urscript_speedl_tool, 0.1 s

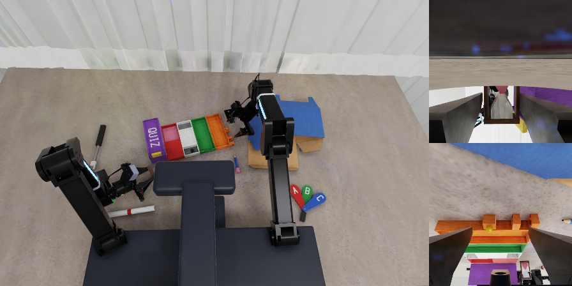R 92 903 581, -51 85 -15, 28 -1 -96, 77. L -239 903 371, 80 22 56, -57 0 82, 42. Camera 945, 1 87 49, 100 -1 0

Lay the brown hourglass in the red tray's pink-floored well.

speedl(in_tool([0.000, 0.000, 0.000, 0.00, 0.00, 0.00]), a=5) # right
rq_move(19) # right
speedl(in_tool([0.004, 0.002, 0.001, 0.04, 0.00, 0.02]), a=5) # left
rq_move(255) # left
